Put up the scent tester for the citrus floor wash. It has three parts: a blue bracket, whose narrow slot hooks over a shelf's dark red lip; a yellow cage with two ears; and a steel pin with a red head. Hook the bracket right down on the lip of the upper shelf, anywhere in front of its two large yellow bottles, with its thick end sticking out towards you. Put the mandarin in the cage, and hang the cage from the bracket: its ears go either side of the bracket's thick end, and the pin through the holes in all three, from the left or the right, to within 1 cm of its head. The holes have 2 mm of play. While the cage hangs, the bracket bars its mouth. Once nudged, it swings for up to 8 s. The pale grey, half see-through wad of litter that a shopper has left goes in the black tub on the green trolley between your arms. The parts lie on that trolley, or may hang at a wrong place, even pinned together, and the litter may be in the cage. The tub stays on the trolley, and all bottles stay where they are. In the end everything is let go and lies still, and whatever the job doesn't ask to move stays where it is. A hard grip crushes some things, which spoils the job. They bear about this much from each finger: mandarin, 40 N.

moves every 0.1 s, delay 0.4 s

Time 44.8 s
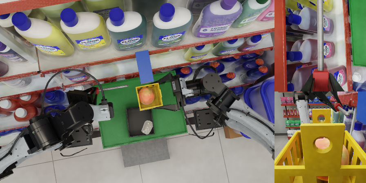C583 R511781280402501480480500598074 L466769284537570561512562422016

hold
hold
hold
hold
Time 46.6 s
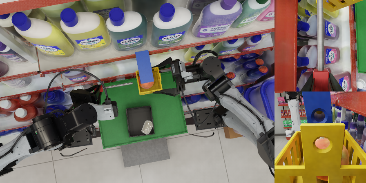C583 R511781293402502481481503598074 L470766286539566565514565425016

R499490501 L500506501
R499494501 L500506501
R500497500 L500505500
L499505500
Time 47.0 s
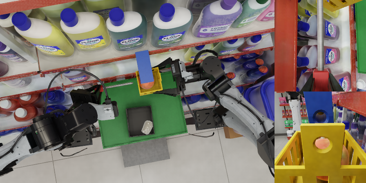C583 R511780293402502480480502598074 L470766286539566565515565425016

L499504500
L499503500
hold
hold
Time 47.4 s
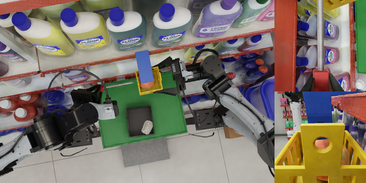C583 R511778293402501480480501598074 L470766286539566564516564425016

hold
L503500500
L505500501
L507499502
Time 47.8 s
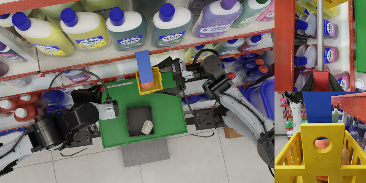C583 R511778293402501480480501598074 L470767286538567564515564425016

L509498502
L509497501
L509496501
L506495500
L504494499
L504494499
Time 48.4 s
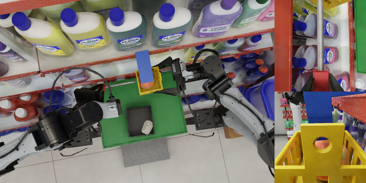C583 R511778293402501480480501598074 L472769287536568564514564424016

L504494499
L504494499
L504494499
L504494499
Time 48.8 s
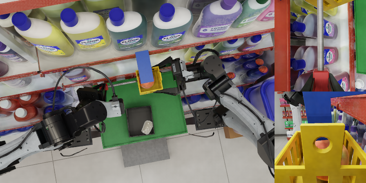C583 R511778293402501480480501598074 L473769287535568564513564424016

L504494499
L504494499
L503494499
L503495499
R499502500 L503497499
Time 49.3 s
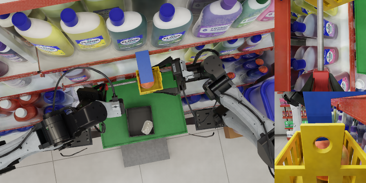C583 R511778293402500480480501598074 L473769287535568564514564424016

R499502499 L502497499
R499502499 L502497499
R499502499 L502497499
R499503499 L500497498
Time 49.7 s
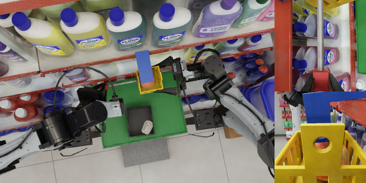C583 R511777293402500480480500598074 L474768287535568565514564425016

R499503499 L498497498
R499503499 L498497498
R499503499 L498497498
R500503499 L498497498
R500503499 L498497498
R500503499 L498499498
R500503499 L498501499
L497503500
L496503501
L497503501
L497503501
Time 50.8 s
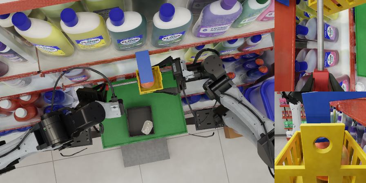C583 R511778293402500480480501598074 L474767287538567564515564425016

L497503500
L498503500
L498503500
L499503500
L499503500
L500503500
L499503500
L499502501
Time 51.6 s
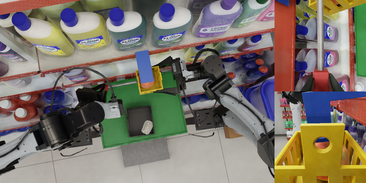C583 R511778293402500480480501598074 L474767287538567564515564424016

L499502501
L500502500
L500502500
L500502501
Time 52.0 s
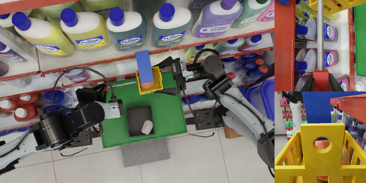C583 R511778293402501480480501598074 L474767286538567564515564424016

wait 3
L503500501
L506500502
L506499502
L508499503
L511498503
R499498501 L511497502
L512496502
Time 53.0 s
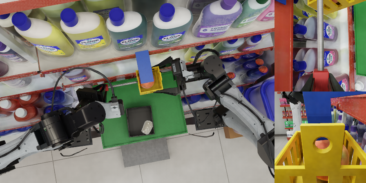C583 R511778293402501480480501598074 L474768287537568564514564424016

R500498500 L513496502
L513496502
R499498500 L515496501
R499498499 L518497501
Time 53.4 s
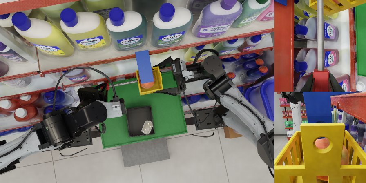C583 R511778293402501480480501598074 L475768287537567564514564425016

R499498499 L517497501
R499498499 L517497501
R499498499 L519497502
L519497502
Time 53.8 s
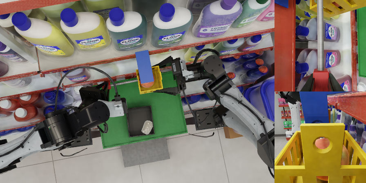C583 R511779294402501481481502598074 L476767288536567565514565426016

L517498502
L515498501
L513498501
L514498501
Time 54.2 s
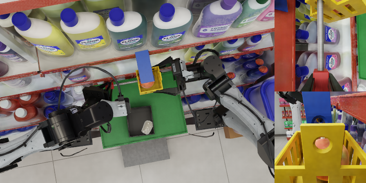C583 R511778293402501480480501598074 L479767288537567565514565425016

L514498501
L513498501
L513498502
L513500502
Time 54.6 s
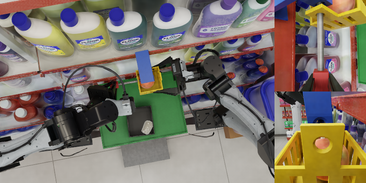C583 R511778293402501480480501598074 L482767289537567565514565425016

L512501501
L512500501
L513500501
L513500501
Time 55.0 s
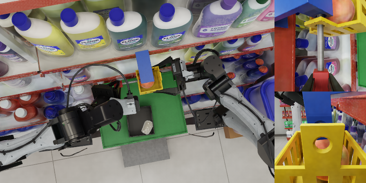C583 R511778293402500480480501598074 L485767289537567565515565425016

L513500502
L514500502
L513500501
L513500501
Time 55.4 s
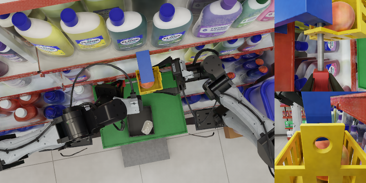C583 R511778293402501480480501598074 L487767290537567564514565425016

L513500502
L513500502
L514500502
L514500502
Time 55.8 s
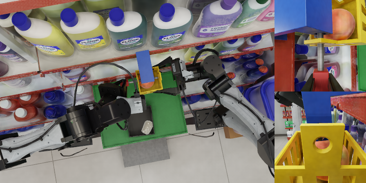C583 R511778293402501480480501598074 L490767290537567564514565425016

L513500502
L514501502
L516501502
L516501502
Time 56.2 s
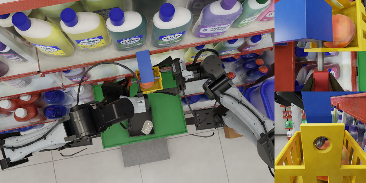C583 R511778293402501480480501598074 L492767291537567564514565425016

L500500500500500500490
L500500500
hold
hold
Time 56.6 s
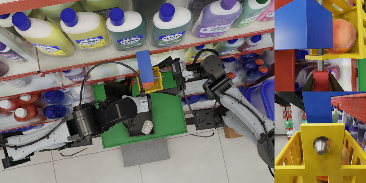C583 R511778293402501480480501598074 L494767291537567565514565425016

L503500500
L505500501
L508500501
L510500502
L510500502
L510500502
L509500502
L509500502
L509500502
L508500501
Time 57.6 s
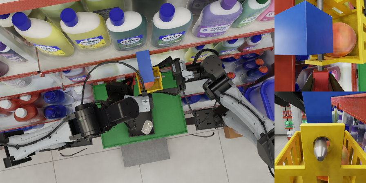C583 R511778293402501480480501598074 L495767291537567565514565425016

L507500501
L506501501
L506501501
L504501501
L504501501
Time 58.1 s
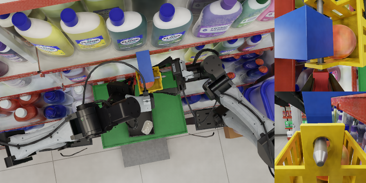C583 R511778293402501480480501598074 L495767291537567565513565425016

L504501501
R501500500500500500520 L504501500500500500529
R501500500500500500520 L504501500500500500529
R500500500500500500517 L503500500500500499521
R500505501 L500495499
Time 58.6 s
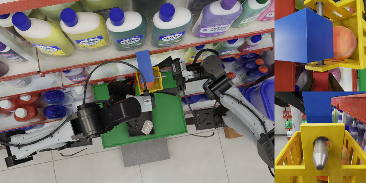C583 R511778293402501480480501598074 L496767292537567565514565425016

R500506501 L498495499
R500506501 L498495499
R508505501498501499500 L499491495501496495500
R517505502499502499500 L499487492501493493500
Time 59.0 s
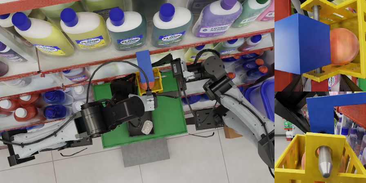C583 R511777293402500480480499598093 L497769292535568564512565425043

R524504501499503499500 L500483491502489490500
R526506498498503498500 L499479493502486489500
R525507496497502498500 L500476496503482486500
R524506495498502499500 L502476499504479484500
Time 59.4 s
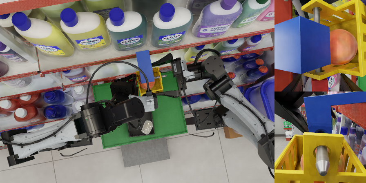C583 R512776294402500482482499598093 L498768291536567565514565425043

R521507494498502499500 L504476503504475481505
R518509494496501498500 L505475506505471479505
R514509494496500498500 L506474512505468476512
R510509496496499499500 L508474515506467474510
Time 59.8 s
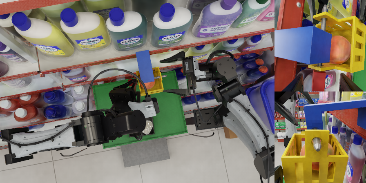C583 R520774296400499490490498599093 L499762287537561570529564428043

R506508495497498499500 L508477520506466472511
R503510495496498499500 L508480522507466471507
R502510495496498499500 L507486525507467471506
R501510496496498499500 L506490528508467471500
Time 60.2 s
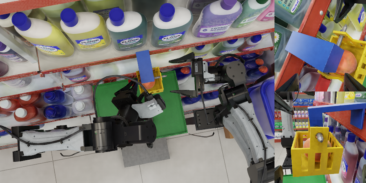C583 R526773296400499495495497600093 L502755287529553580556558441055

R501510497496498499500 L503496529508468472500
R501511497496498499500 L500500531509469473500
R501508497497498499500 L497505529509472475500
R501504498 L495507527509475478500
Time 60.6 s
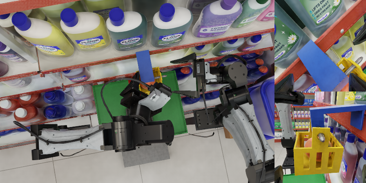C583 R527773295400499495495496600093 L507751292515543589584542465065

L494507523509480481500
L494507520508483484500
L492508516507487490500
L493511515506488493500
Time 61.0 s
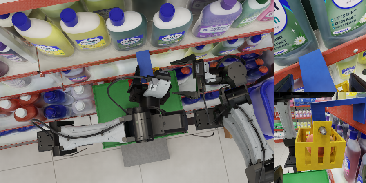C583 R527775295400500494494499600093 L508753299498537593597522493066

L494512513505491497500
L495513512505492500500
L495512510504494502500
L496509508503495503500
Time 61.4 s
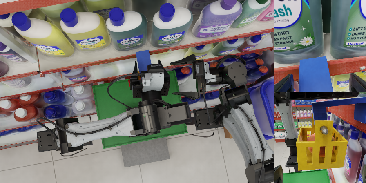C583 R527775294400500493493499600093 L507754304490533594600504509066

L497508507502496504500
L497507507502497504500
L498506507502497504500
L497506507502497506500
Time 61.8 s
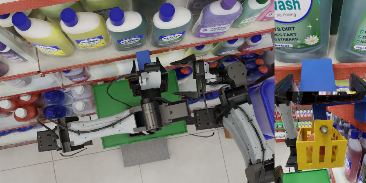C583 R527775294400500493493500600093 L506756305487531594599499515066

L498505505502498505500
L500503503501499503500
hold
hold
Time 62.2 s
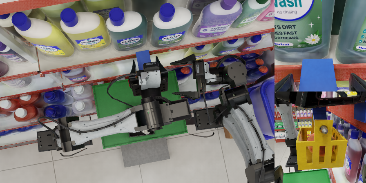C583 R527775294400500493493500600093 L505757306485530594599498516066

hold
hold
hold
hold
